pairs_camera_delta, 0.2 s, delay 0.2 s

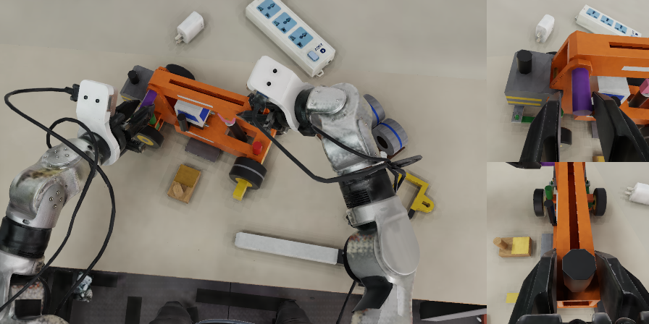R 8 -78 845, -71 -9 70, 39 -87 29, 26. L -152 -84 877, 46 -55 70, 89 29 -36, 24. Camera 935, 0 -32 -95

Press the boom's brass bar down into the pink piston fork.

R: position x=+0 y=+0 z=+0 grip=-15 | L: position x=-5 y=+11 z=-32 rotation rx=+0.1 ry=+0.3 rz=+0.0 grip=+1
